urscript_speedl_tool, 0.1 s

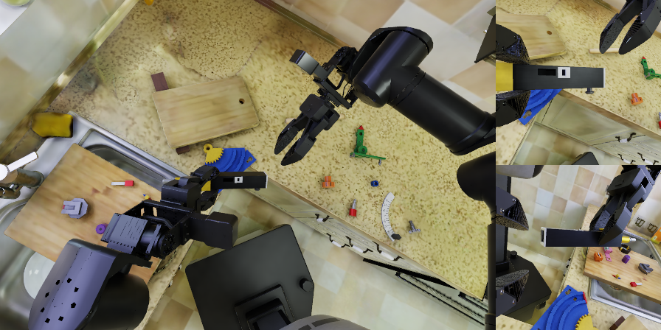R 165 587 140, -53 52 -67, -6 76 64, 55. L 8 595 80, 46 78 43, 1 48 -88, 32. Camera 799, 14 97 19, 99 -14 0

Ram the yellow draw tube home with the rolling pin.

speedl(in_tool([0.015, -0.032, 0.020, 0.11, 0.01, 0.06]), a=5) # right
rq_move(102) # right
speedl(in_tool([0.012, -0.004, 0.002, 0.01, 0.02, 0.08]), a=5) # left
rq_move(255) # left
